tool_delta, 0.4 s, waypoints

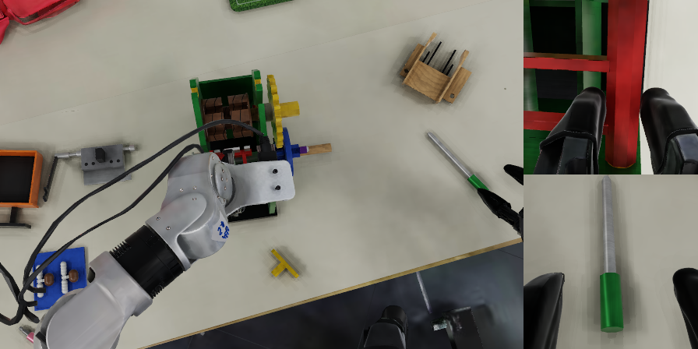R 346 783 190, -54 50 68, 78 1 62, 50. L -34 718 155, 18 98 13, 14 10 -99, 15. Camera 835, 0 97 25, 100 0 0

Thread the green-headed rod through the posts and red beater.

R498501499500499500500 L500500500500500500485
